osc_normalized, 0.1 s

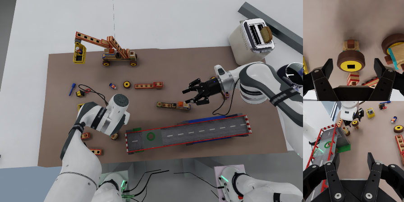R 497 -48 252, -21 89 -41, 94 7 -34, 58. L 398 409 49, -22 44 -87, -90 -43 0, 78. Camera 324 140 934, 23 -2 -97, -5 -100 1

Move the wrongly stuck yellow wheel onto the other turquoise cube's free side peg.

[0.000, 0.000, 0.000, 0.000, 0.000, 0.000, -0.32, 0.000, 0.000, 0.000, 0.000, 0.000, 0.000, -0.78]
